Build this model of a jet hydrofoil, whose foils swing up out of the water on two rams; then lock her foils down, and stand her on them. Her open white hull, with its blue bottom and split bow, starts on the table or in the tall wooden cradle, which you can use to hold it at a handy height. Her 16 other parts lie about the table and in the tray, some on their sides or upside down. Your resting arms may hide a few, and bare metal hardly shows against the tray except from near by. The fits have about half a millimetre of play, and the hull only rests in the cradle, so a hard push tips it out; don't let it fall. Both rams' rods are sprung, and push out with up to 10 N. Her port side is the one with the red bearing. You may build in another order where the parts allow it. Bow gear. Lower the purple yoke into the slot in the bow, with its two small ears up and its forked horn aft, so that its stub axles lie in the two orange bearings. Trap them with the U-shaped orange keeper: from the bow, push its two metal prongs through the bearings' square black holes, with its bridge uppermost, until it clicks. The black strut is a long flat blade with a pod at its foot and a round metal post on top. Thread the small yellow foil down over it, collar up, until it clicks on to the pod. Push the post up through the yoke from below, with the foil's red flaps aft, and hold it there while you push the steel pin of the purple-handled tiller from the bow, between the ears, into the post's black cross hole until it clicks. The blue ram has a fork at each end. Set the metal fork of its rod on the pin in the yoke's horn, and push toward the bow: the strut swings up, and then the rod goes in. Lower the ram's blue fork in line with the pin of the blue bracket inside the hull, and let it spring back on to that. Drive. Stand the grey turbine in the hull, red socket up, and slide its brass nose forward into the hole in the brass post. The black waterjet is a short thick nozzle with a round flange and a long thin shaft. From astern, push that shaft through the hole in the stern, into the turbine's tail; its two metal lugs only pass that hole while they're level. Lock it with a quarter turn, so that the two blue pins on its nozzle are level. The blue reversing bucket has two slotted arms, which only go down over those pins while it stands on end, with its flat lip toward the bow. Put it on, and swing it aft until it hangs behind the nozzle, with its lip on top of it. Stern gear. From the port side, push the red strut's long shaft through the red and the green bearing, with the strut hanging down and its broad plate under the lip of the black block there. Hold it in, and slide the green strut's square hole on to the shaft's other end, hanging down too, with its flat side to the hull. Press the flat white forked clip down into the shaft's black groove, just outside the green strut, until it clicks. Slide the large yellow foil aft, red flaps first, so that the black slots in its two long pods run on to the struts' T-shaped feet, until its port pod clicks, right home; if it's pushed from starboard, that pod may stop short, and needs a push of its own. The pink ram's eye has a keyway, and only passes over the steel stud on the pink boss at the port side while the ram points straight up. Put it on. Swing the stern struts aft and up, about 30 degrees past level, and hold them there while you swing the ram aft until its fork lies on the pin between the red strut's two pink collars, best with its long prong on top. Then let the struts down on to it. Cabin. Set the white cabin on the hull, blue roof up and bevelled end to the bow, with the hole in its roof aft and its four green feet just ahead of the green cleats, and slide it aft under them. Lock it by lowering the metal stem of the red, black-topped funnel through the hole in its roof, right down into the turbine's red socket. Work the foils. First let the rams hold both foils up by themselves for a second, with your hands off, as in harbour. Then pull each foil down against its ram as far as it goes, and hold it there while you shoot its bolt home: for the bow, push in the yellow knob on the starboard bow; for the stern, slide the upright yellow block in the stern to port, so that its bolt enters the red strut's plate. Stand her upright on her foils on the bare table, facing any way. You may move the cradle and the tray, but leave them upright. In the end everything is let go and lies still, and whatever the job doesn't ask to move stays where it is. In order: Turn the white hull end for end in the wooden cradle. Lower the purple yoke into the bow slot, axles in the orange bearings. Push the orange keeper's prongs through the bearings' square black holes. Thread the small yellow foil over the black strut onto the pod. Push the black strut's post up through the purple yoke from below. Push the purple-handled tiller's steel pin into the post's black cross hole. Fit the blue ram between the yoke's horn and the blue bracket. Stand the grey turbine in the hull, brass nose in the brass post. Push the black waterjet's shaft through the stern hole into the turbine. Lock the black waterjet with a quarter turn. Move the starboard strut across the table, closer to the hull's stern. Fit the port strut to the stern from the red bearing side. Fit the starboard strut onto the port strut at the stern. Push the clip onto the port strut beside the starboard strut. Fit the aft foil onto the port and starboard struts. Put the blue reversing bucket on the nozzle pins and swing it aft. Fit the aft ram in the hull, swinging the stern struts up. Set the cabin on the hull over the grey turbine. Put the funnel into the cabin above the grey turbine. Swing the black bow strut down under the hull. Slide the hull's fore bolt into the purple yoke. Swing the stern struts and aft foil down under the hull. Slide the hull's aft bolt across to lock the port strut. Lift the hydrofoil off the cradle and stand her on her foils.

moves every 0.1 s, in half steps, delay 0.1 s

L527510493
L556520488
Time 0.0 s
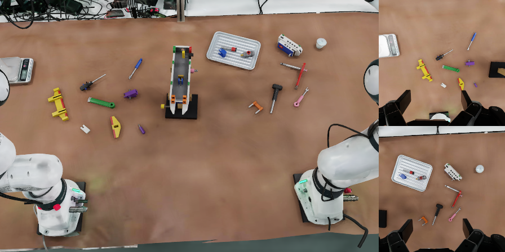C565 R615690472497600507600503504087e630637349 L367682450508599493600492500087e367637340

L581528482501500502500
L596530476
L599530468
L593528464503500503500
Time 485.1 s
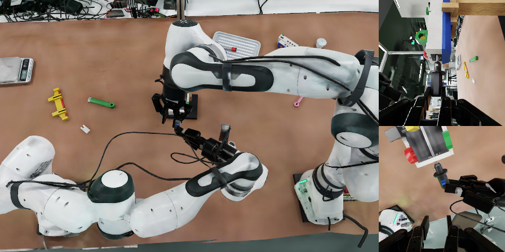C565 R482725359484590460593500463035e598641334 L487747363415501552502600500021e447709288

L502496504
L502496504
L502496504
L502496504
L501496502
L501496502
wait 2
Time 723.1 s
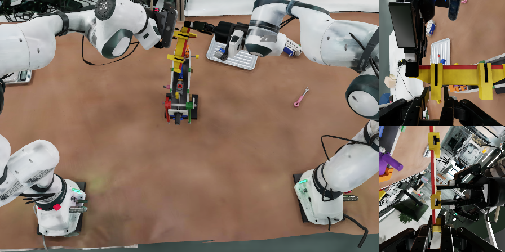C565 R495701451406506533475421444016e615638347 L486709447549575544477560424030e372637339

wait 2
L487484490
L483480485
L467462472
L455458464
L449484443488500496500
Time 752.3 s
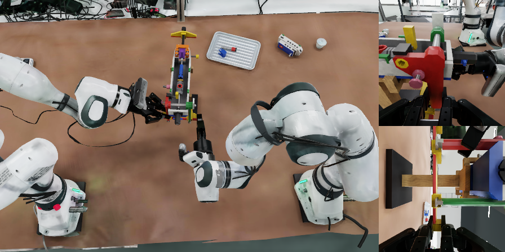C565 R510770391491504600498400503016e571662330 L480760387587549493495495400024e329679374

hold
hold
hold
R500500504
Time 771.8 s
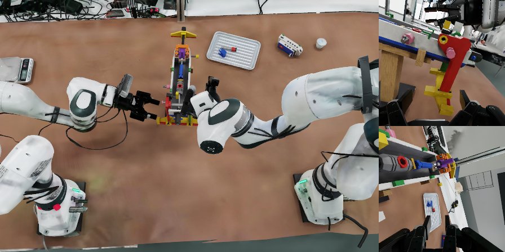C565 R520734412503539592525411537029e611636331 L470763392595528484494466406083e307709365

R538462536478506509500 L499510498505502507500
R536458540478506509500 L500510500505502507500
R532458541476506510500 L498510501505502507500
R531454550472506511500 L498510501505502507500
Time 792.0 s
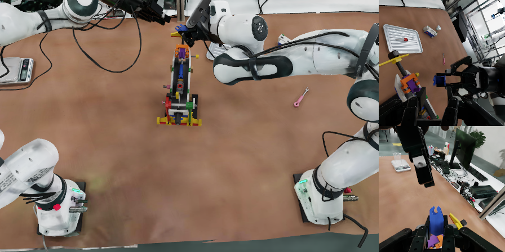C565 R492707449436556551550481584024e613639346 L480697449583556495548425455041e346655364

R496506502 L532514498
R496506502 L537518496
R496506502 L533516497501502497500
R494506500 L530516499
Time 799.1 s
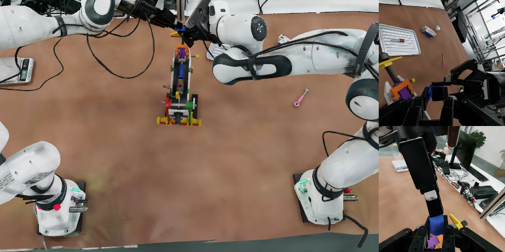C565 R492708449435556551550481584026e612639347 L491704449583555495547425454029e352658369

R500500500500500500507 L504498498
L496502506
L492506512
L492506512
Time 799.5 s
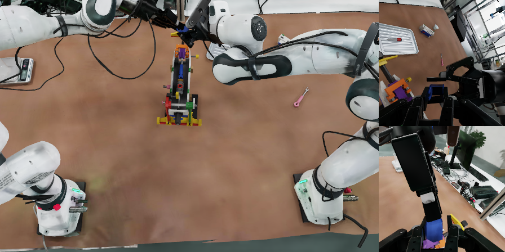C565 R492708449435556551550481584036e612639347 L492703447583555494547425454029e352658369

L492506512
L492506512
L492506512
L492506512
L492504512
L495502509
R519482484 L498498505
R537464470498500501500 L499496503
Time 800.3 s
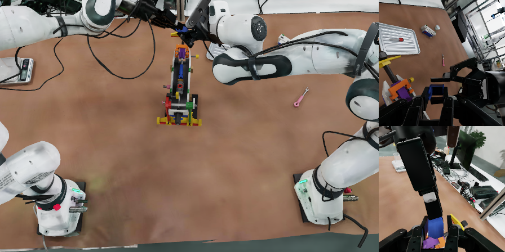C565 R492708449435556551550481584036e613639346 L491704448583555495547425454029e352658369

R557448455 L499496503
R557450455498500496500 L499496503
R554436452485504500500 L499496503
R549428456469508504500 L499496503
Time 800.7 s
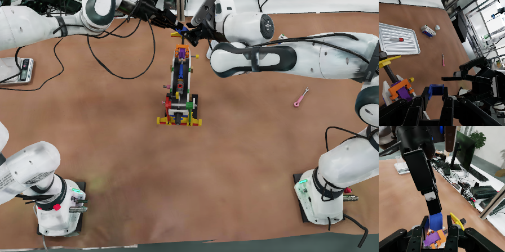C565 R496703446434556550550484585036e615637341 L491704448583555495547425454029e352658369

R540426471458510508500 L499496503
R530422483451512513500
R519422494448516517500
R511428500447516517500
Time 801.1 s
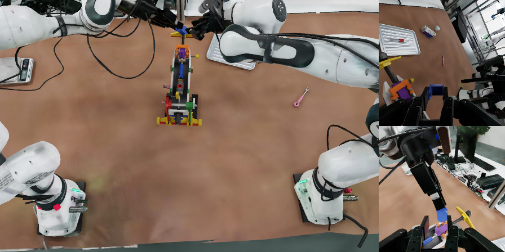C565 R500694441433563540553503585036e619634331 L491703449583555495547425454029e352658369

R510440504452514515500 L473510492493504499490
R509450507456514514500 L446520485485506500490
R510456509460512512500 L420530479480510498490
R507466508470510510500 L431526479484508498490
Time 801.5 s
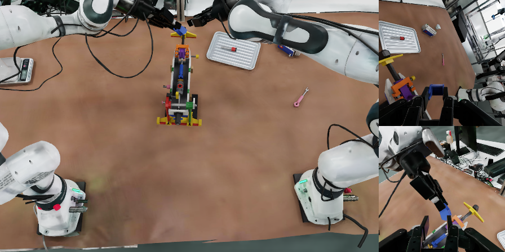C565 R502687441431566529556525579036e620634331 L487705448583555493548423457029e350658368

R508470510471510509500 L430526472483510494490
R510474513467510509500 L434524464480512493490
R511474517463512511500 L429524458475514491490
R508476519471510509500 L447516465481512490490
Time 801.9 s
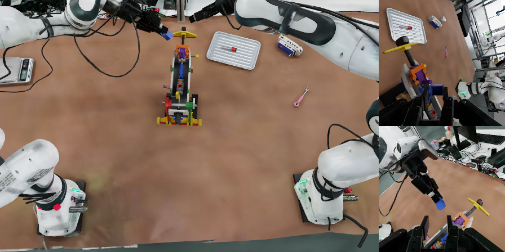C565 R503684441429567522558538573036e620634332 L475710447581557486549421464029e344658366

R510480524471510509500 L443514467480512489490
R511484526467510509500 L440514464478512489490
R515484526461510511500 L430518461476512488490
R511484526469508508500 L446512468480510489490
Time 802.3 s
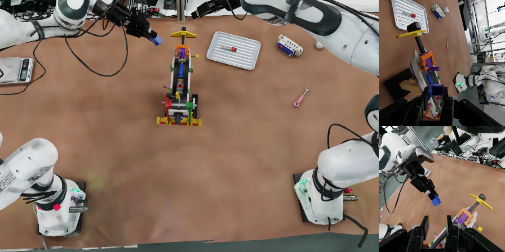C565 R505682442427566516558549565036e621634334 L465713444581554478548417471029e338660365

R514486529470508510500 L440516470480510489490
R515488531467510509500 L437520467478510489490
R519490531463510511500 L429524464477512490490
R516490528471510508500 L447518470481510490490
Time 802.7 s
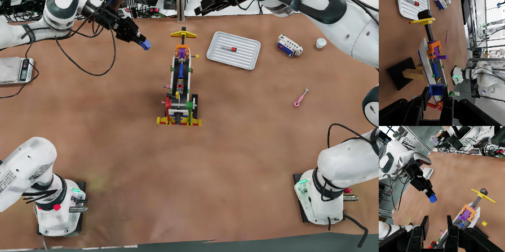C565 R508681444424565509557560556036e621635338 L454717442581551470546414478029e333663364

R518492529467510509500 L442516470477508486490
R518496529461510511500 L439516467471508482490
R518496527463510509500 L443514467471508482490
R521504530457512511500 L443512467464506476490
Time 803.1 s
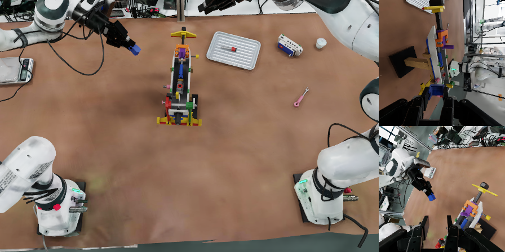C565 R510681447422562502556570545036e622636342 L443720439581545463544411487029e327666363

R519510531451512513500 L447506465458504472490
R515520526445514514500 L459498469456500466490e443574508
R514530524443514514500 L470492473454496462490
R508538520441514515500 L494482485459492458490
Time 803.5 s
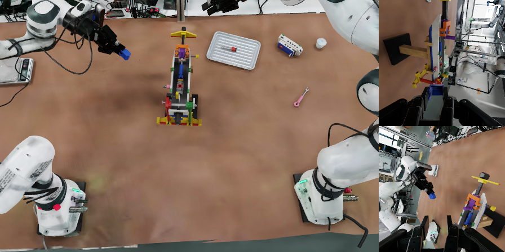C565 R513684449417556493553581526036e622637347 L434722435585529457534406504029e321672363

R504544516441514515500 L514474492462490455490
R493550509441512513500 L541464505468486453490
R483558505441512513500 L561458516473480450490
R464552497455510507500 L581458523483478453490
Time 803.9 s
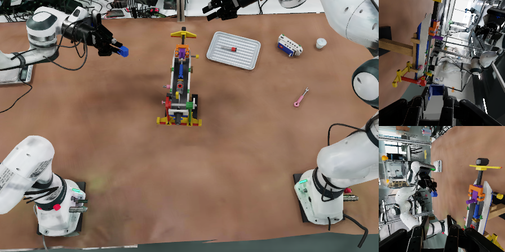C565 R513691451412545484546589501036e622639354 L435719437592504461514404523029e316681364

R450546494469506504500 L593456522489478453490
R449532491481504501500 L586460515493482462490
R459516495488504498500 L591464511497484467490
R476504504492506497500 L594466507501484470490
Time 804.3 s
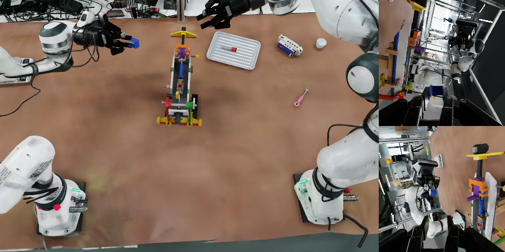C565 R507698449410539479542590488036e621642360 L446715442595485472494405530029e315690368

R489498509494506496500 L599466505505484470490
R495496513494508496500 L577472499504490477490
R497496514494508496500 L579472498504490477490
R496496512494506496500 L582472501505488476490
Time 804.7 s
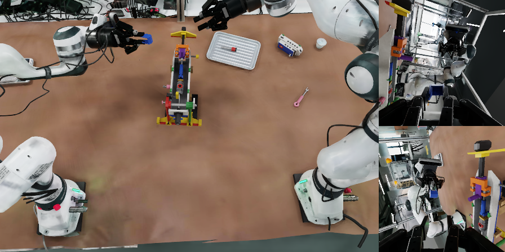C565 R505699448411539479542590488036e621642360 L458713444595477478483405528029e318696373

R496496510494506496500 L593468505507484474490
R496496510494506496500 L574472502504488479490e528552532
R496498510494506496500 L579472502504488477490e536552535
R496498510494506496500 L577472508504488479490
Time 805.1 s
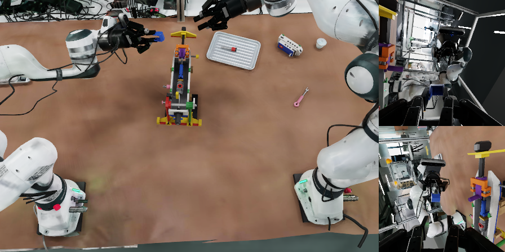C565 R505699448410539479542590488036e621642360 L469711445594470484474406524029e322701378

R496498510494506496500 L578472511506486478490
R496498510494506496500 L575472510505488481490
R496498510494506496500 L567474510502490480490e543542532
R497498508495504498500 L553478509501490482490e538534525
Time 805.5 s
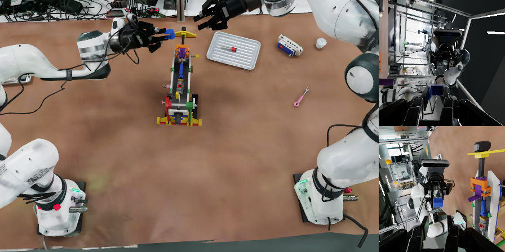C565 R505698449410539480542590487036e620642360 L480709446593465488467407519029e328704382

R498500505 L542482509502492484490
R500504504 L535488505502494488490
R500504504 L530490505500494489490
R499504503 L529492503500494489490e522514512
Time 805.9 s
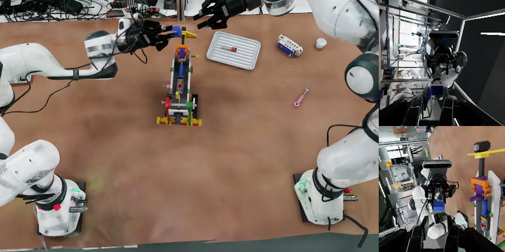C565 R505698449410539480543589485036e620642360 L485707447591460490462409517029e332705385

R499504503 L529492501500494489490e522512512
R500504504 L530492499501496491490
R500504504 L528494495501498493490
R499504503 L521494494502500495490
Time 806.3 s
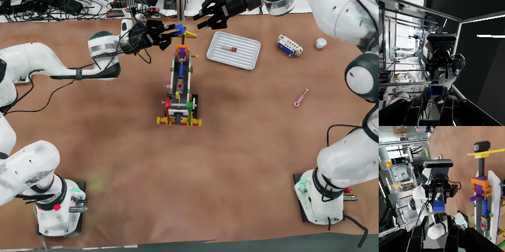C565 R505698449410539480543589484036e620642360 L488706449590458493459410516029e335706386

R499506503 L517496493e513504505
R499506503 L512496493
R499506503 L510498492
R499506503 L511496489
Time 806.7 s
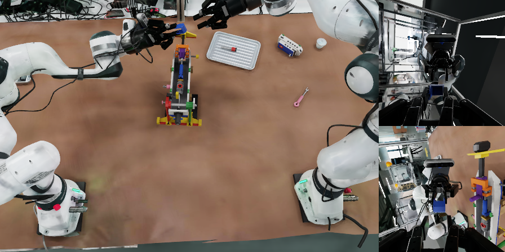C565 R505698449410539480543589484036e620642360 L489706449590457494458410516029e336706386

R499506503 L510496487
R499504503 L512496487
R499504503 L512496487
L512496487
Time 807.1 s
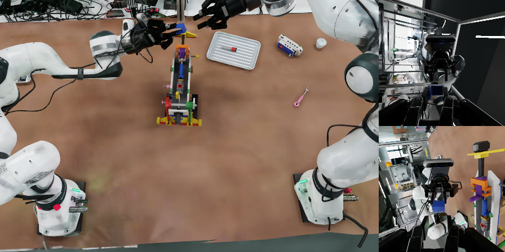C565 R505698449410540480543589484036e620642360 L489706450590457494458411516029e336706386

L512496487
L512496487
L510496487
L508498493
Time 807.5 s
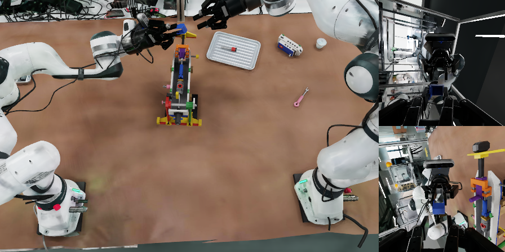C565 R505698449410539480543589484036e620643361 L490705449590456493458411516029e336706386

L503500497
hold
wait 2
R487510495502500499505
R472518490502500499505
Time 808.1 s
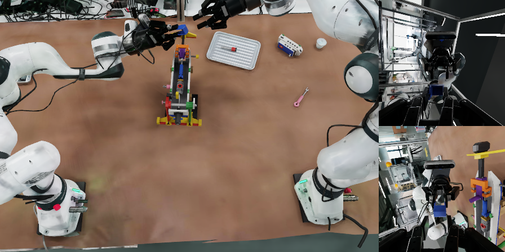C565 R505698450410540480543589484036e620643361 L490706448590456493458411515029e337706387

R472516490502500499505
R469518487
R470516491
R474514493
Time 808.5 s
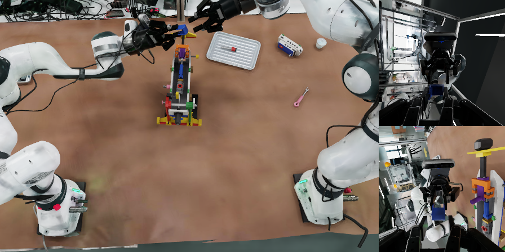C565 R500701448411541480544589485041e619643362 L490706448590456493458411515029e337706387

R481508497
R484506498
R484504498
R484506498
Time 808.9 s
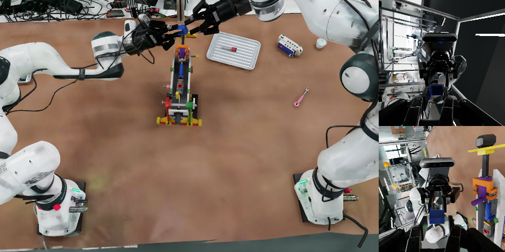C565 R497703447411541480544589485041e618644362 L490706448590456493458411515029e337706387

R486504497
R484504498
R484504498
R487504499
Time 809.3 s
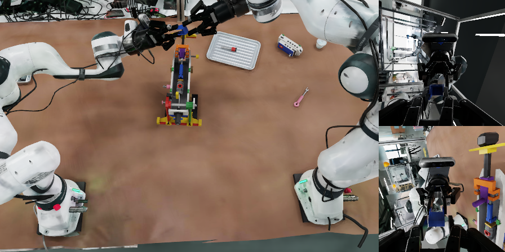C565 R495704447411541480544589485041e617644363 L490706448590456493458411515029e337706387

R491502499
R494500500
hold
hold
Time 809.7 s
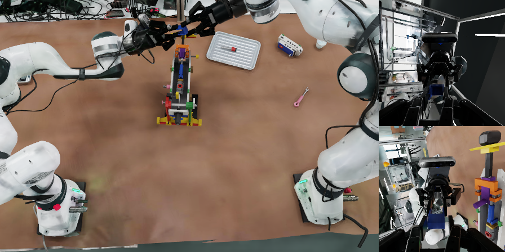C565 R494704447411541480544589485041e617645363 L490706448589456493457411516029e337706387

hold
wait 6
R502498499501500502460
R502498499501500502460
R502498499501500502460
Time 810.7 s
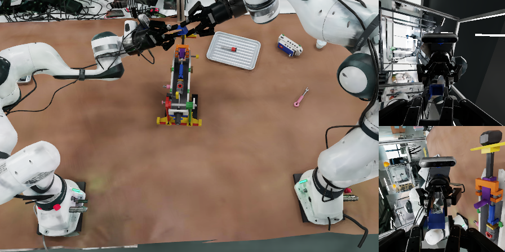C565 R493704447411541481544589485035e616645364 L490706448589456493457411516029e337706387

R502500499501500502471
R502500499501500502471
R502500499501500502471
hold
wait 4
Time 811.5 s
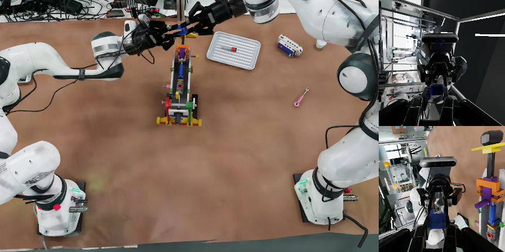C565 R493704447411540481543589485029e616645364 L490706448589456493457411516029e337706387

hold
R504502498
R504502498
R504502498
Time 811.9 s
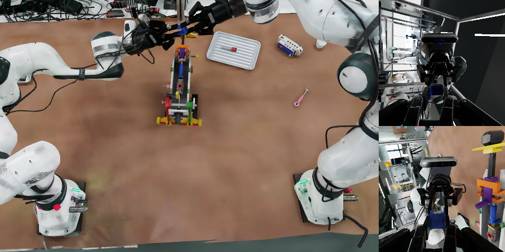C565 R493704447410540481543589485029e617645364 L490705448589456493457411515029e337706387

R504502498
R504502498
R504502498
R504502498
R504502498
R504502498
R504502498
R504502498
R502502499
R502502499
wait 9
L499498498500500500514
L499498498500500500512
L499498498500500500512
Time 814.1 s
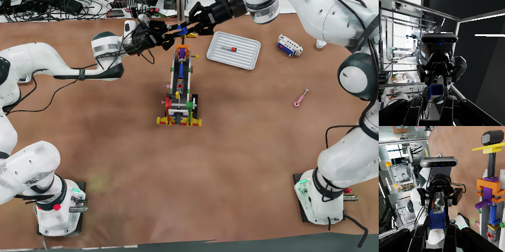C565 R493704447410539481542589485029e617645364 L490705448589456493457411516031e337706387

L500500500500500500506
R497496499 L496504506
R497494497 L495504509
R497494497 L495504509
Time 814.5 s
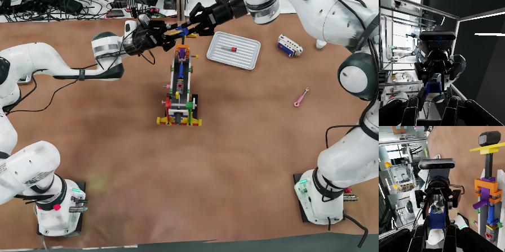C565 R494705447410540481543589484029e617645364 L491705447589455492457411516040e337706387

R497494497 L495504509
R497494497 L495504509
R497494497 L495504509
R497494497 L495504509
R497494497 L497504508
R497496497 L499504507
R497498497 L474516504
R497498499 L450530503
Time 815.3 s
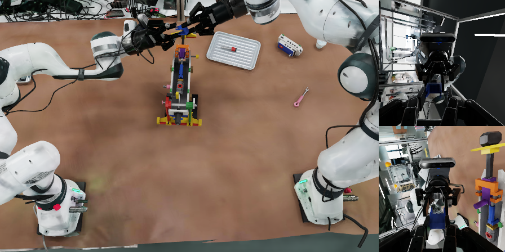C565 R494704447410540481543589485029e617645363 L490705448589456493457411515040e336706386

L425540500503502501500
L434534492e461488479
L447516459508506503500e459470474
L464498428514510507500
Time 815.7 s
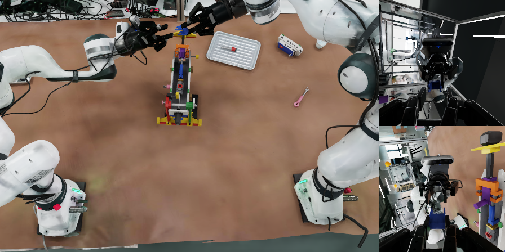C565 R494704446410540481543589485029e617645363 L480709450589455494456411514040e331707384

L474488405520512511500
L482480393523514514500
L487476389526514517500
L490476385527514519500
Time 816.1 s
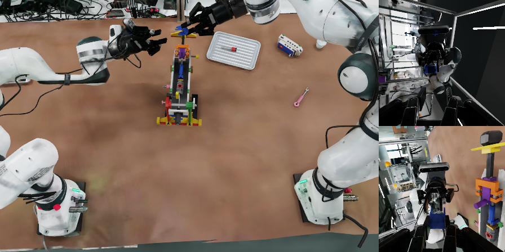C565 R494704446410540481543589485029e617645363 L475706440589456488457410510040e324703380

L496486411522510517500
L496492411522510517500
L495496409524510516500
L495494398526510517500
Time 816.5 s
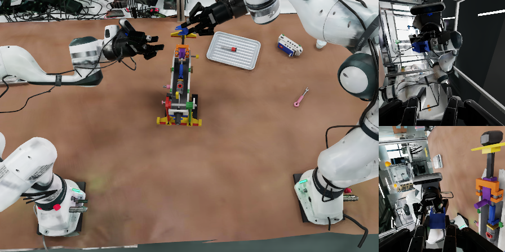C565 R494704446410540481543589485029e617645363 L474702427590462479461408503040e320696375

L495498418521508515500
R497508477495498489490 L494518416522508517500
R495516455494494479490 L493538414525510518500
R493520434492494471490 L494548405529510518500e498428464
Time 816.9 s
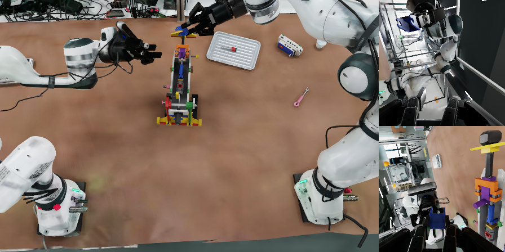C565 R494705445412542480545588485029e616645363 L472700416590467472465407495040e317690370

R494510444494496479490 L496540426523508514500e503436471
R497510441495496476490 L495550431521510515500
R505518438493496473490 L494566433524510516500
R507526428492494469490 L494578431526512517500
